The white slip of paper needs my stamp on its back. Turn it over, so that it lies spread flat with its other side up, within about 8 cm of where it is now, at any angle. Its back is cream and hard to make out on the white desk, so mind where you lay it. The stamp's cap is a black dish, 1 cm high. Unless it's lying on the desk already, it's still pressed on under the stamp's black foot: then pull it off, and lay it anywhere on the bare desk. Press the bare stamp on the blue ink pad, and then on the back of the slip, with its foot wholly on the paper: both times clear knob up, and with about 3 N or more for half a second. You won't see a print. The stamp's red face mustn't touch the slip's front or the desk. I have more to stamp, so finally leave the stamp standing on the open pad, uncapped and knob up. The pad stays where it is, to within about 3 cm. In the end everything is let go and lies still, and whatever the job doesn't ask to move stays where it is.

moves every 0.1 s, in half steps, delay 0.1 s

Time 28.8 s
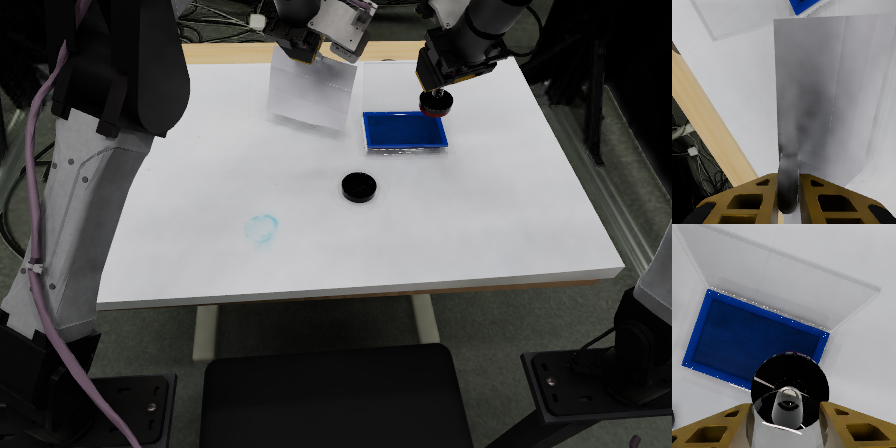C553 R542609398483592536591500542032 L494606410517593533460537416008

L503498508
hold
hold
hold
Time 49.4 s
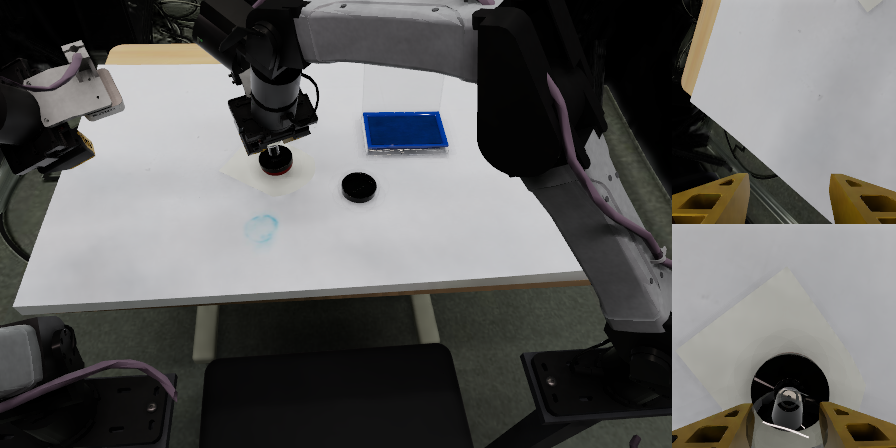C553 R480621380487593534590497543032 L425601360514574565545554429039

R513394525505500509490
R543440527
R568462536
R589464541504500505490
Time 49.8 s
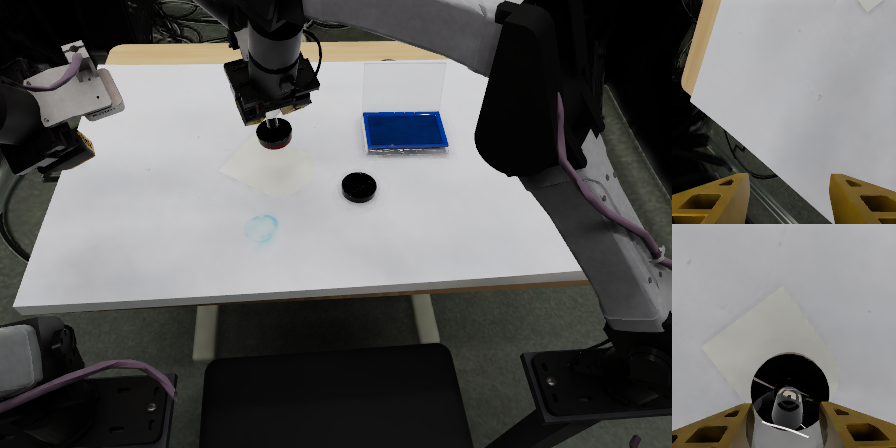C553 R482611382486593535590497543032 L425601360514574565545554429039

R592454540505498507490
R588454535505496507490
R585460530504494505490
R556466521504492505490
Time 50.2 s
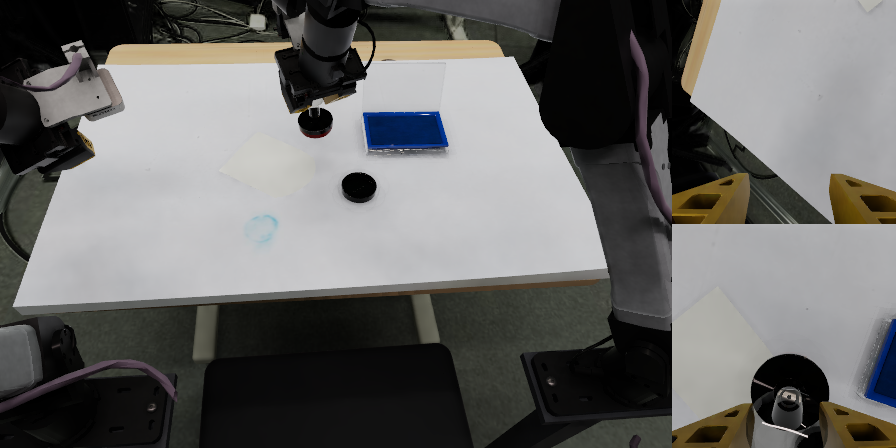C553 R497610388487593535592498540032 L425601360514574565545554429039

R556468521504492505490
R563468522504492505490
R580468529502494506490
R558464526505494507490
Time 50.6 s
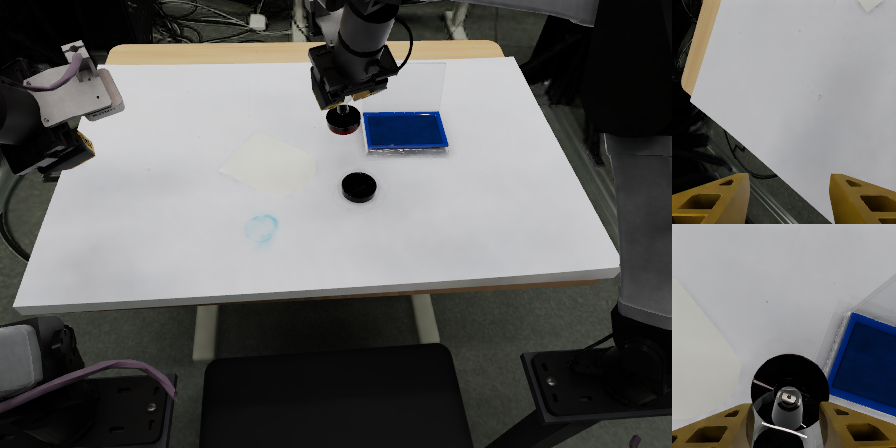C553 R508611391487593534591497541032 L425601360514574565545554429039

R557464524505494507490
R560468521505492507490
R577470526505492507490
R559468524506494504490
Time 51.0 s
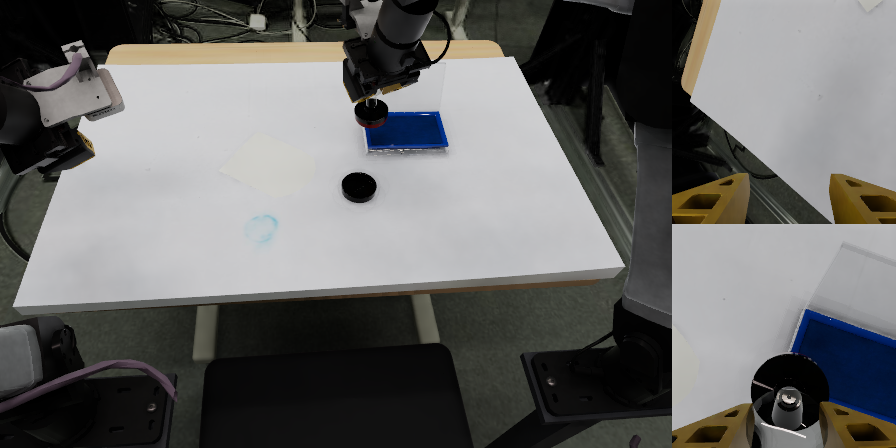C553 R519611394486593534591498541032 L425601360514574565545554429039

R555478523506494504490
R557490523506492506490
R548490517504492505490
R536506513503494503490
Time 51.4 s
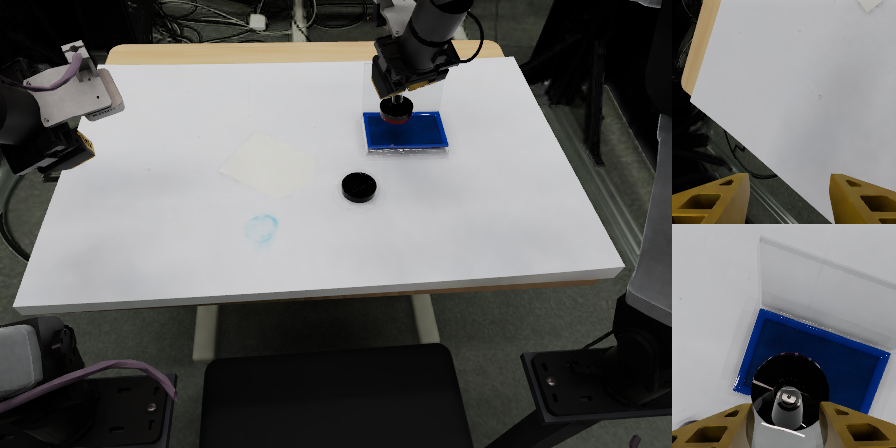C553 R529612398486593535591499540032 L425601360514574565545554429039

R513522508506492504490
R507536502504494505490
R509540501501496504490
R506526504
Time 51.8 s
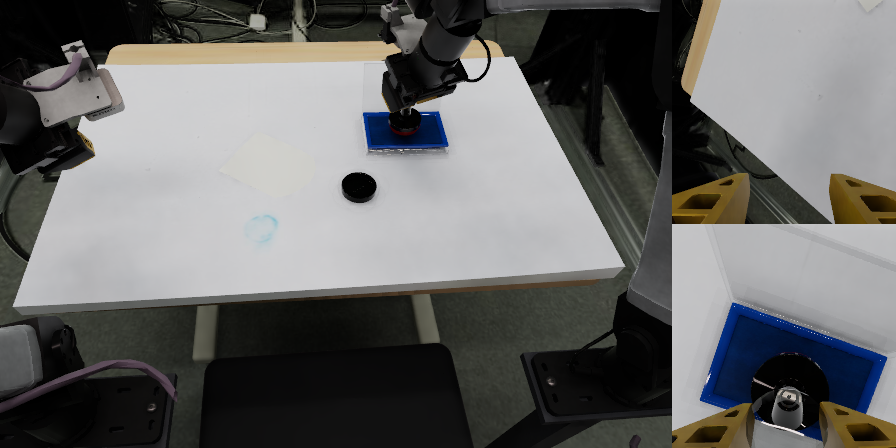C553 R531619399486592536591498541032 L425601360514574565545554429039

R506522504
R505512507
R506506504
R506504504
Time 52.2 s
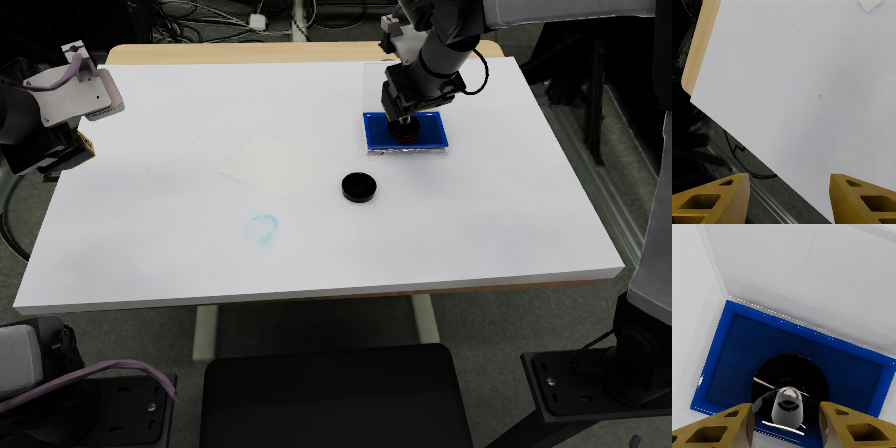C553 R531622399485592537591498541032 L425601360514574565545554429039

R506504504
R506506504
R506506504
R504506505498496501521
R503504503498498501521
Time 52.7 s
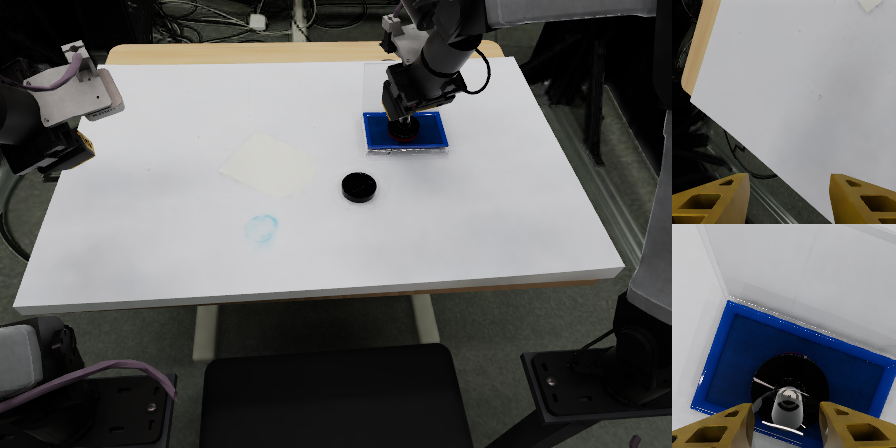C553 R532622399483592536591500542033 L425601360514574565545554429039

R503504501500498500517
R500504500
hold
hold
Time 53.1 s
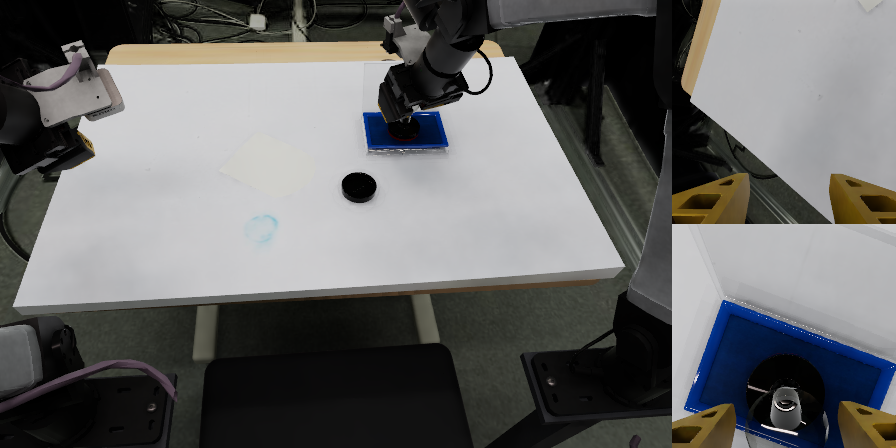C553 R532623399483592537590499543052 L425601360514574565545554429039

R498470501
R498440501
R497404503
R491374512511500507500
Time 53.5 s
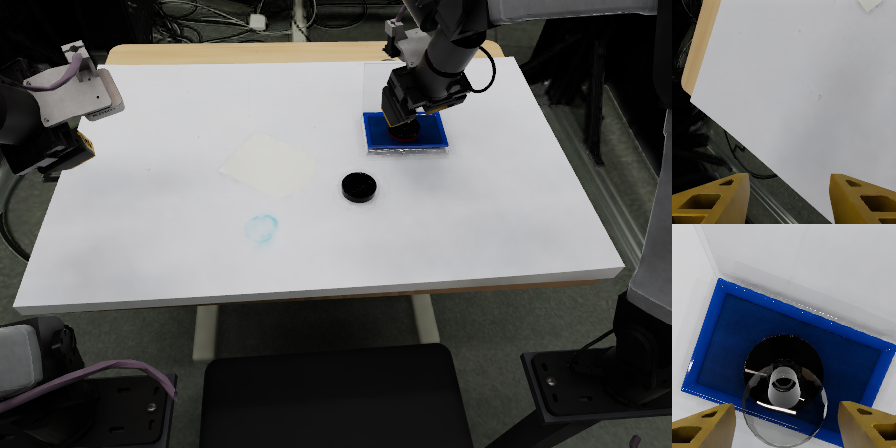C553 R534623397486594532590499543052 L425601360514574565545554429039

R496354501513500508500
R502338493516500509500
R497364499518500510500
R492402507518500510500
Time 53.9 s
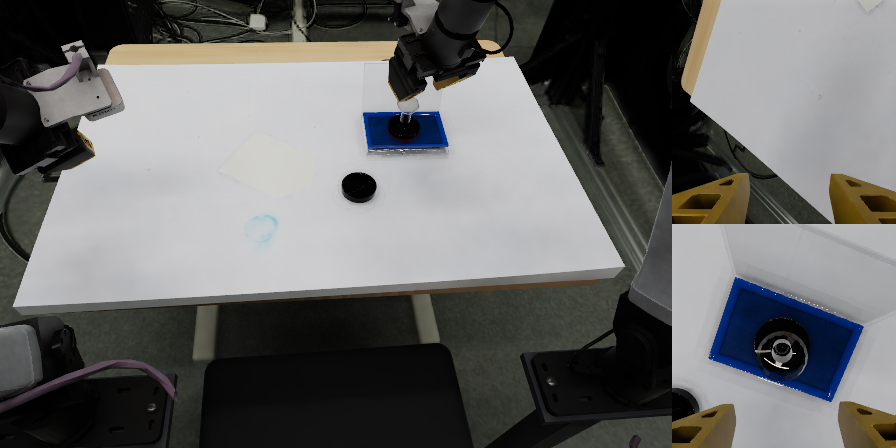C553 R535607395487594530590499543052 L425601360514574565545554429039

R493442505511502507500
R496458501508502504500
R493458505508500506500
R493458505508500506500
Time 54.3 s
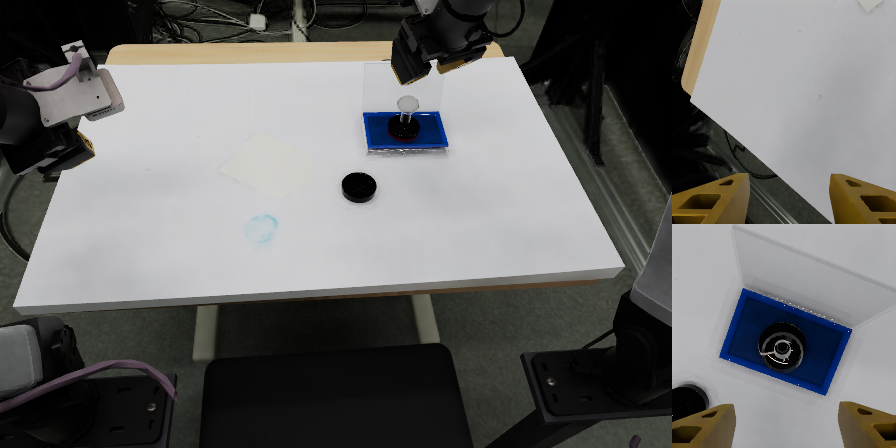C553 R535603395486593532590499543052 L425601360514574565545554429039

R494464502508500506500
R496472499506500504500
R497478499
R497488499
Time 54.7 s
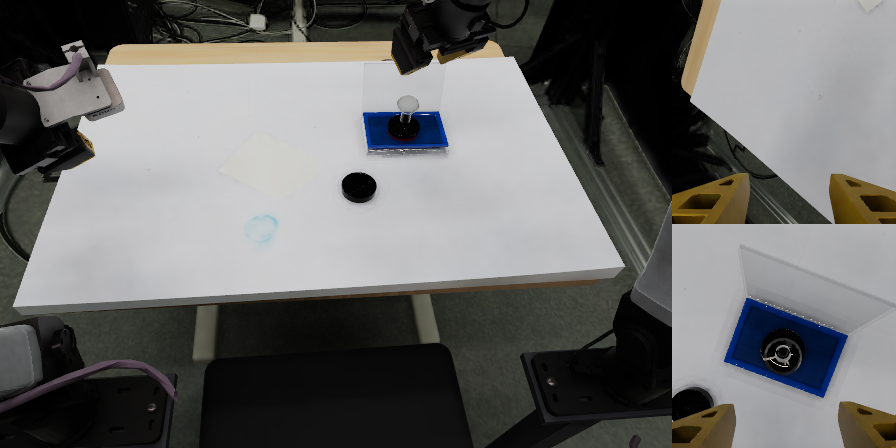C553 R534599396484592535590499543052 L425601360514574565545554429039

hold
hold
hold
hold
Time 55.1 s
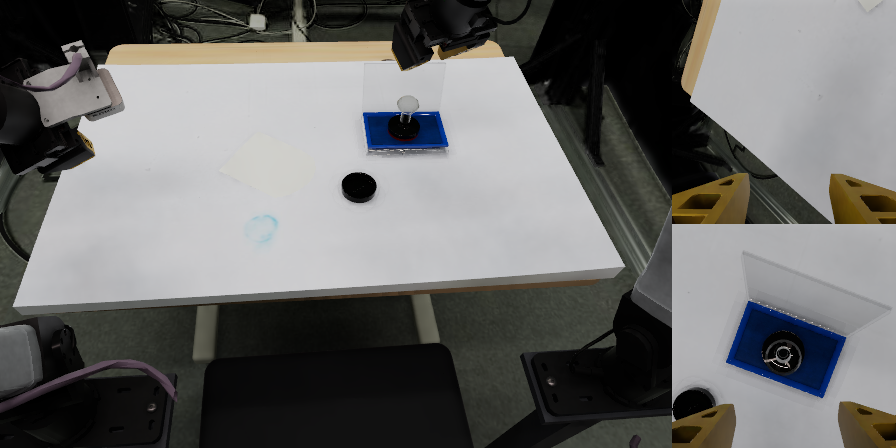C553 R534598396483592536590499543052 L425601360514574565545554429039

hold
hold
hold
hold
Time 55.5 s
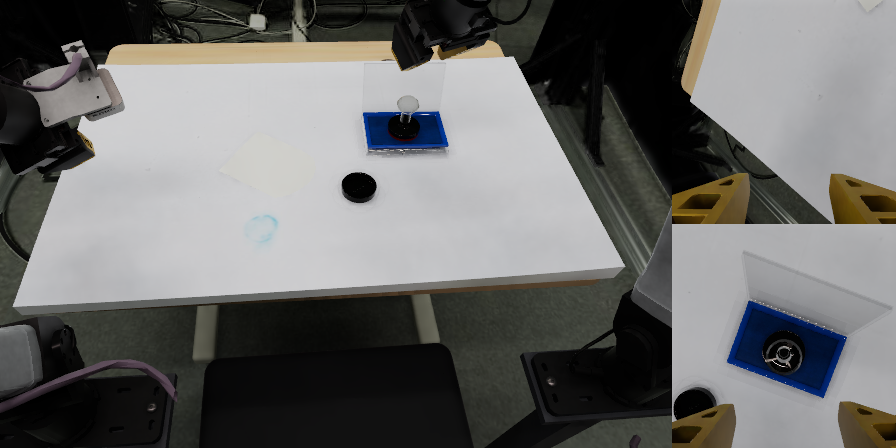C553 R534598396483592536590500543052 L425601360514574565545554429039

hold
hold
hold
hold
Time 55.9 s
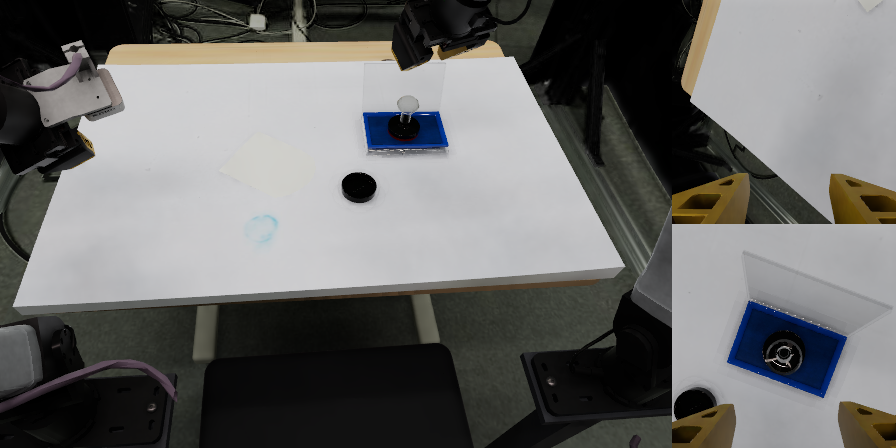C553 R534598396483592536590500543052 L425601360514574565545554429039

hold
hold
hold
hold
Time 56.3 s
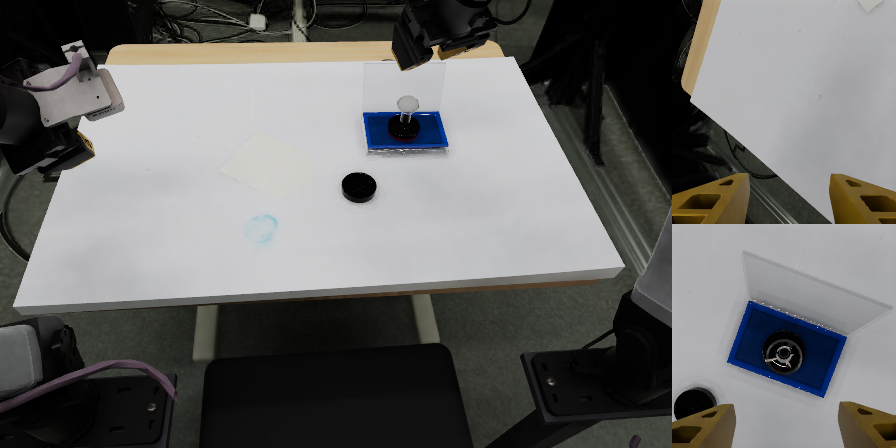C553 R534598396483592536590500543052 L425601360514574565545554429039

done
